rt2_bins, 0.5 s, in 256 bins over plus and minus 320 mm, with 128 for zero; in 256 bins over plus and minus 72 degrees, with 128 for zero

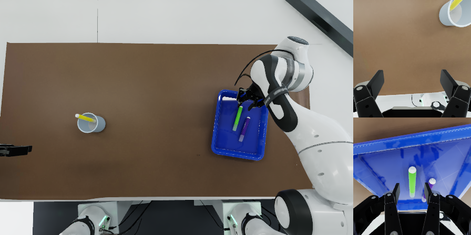R 573 -370 75, -48 16 -86, -32 -95 0, 50. L 402 515 261, 0 0 -100, -9 -100 0, 86. Camera 442 -23 870, 10 -3 -99, -1 -100 3

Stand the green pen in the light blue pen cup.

0 128 128 117 128 128 127 108 128 128 128 128 128 128 4
